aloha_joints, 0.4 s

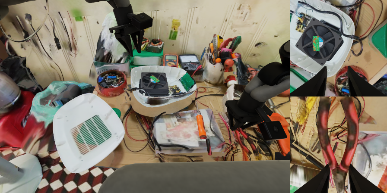R joints -80 73 -88 -111 -39 -59 -51, 308 -239 89, -14 -2 -99, -7 100 -1, 27. L joints -91 32 -78 -61 27 -35 -91, 516 92 248, -23 -23 -95, -60 80 -5, 30. Torso joints 360. Base. Camera 63 62 500, 69 -1 -73, -2 -100 -1
[-1.596, 0.553, -1.356, -1.060, 0.470, -0.615, -1.583, 0.33, -1.395, 1.274, -1.536, -1.941, -0.689, -1.037, -0.884, 0.30, 0.360, 0.000, 0.000, 0.000]

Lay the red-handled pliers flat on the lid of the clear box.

[-1.596, 0.553, -1.356, -1.060, 0.470, -0.615, -1.583, 0.33, -1.438, 1.042, -1.558, -1.975, -0.365, -0.686, -1.117, 0.00, 0.360, 0.000, 0.000, 0.000]
